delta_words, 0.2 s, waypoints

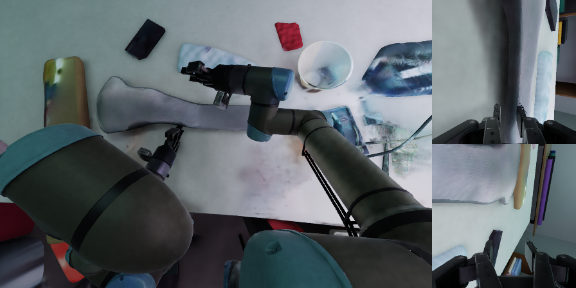R -102 518 296, -86 39 33, -42 -91 -1, 46. L -161 653 134, 24 53 81, 11 -85 52, 24. Camera 692, -2 99 12, 100 2 0

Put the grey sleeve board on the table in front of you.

R up 2 tipaway 0 open 1 L close 20
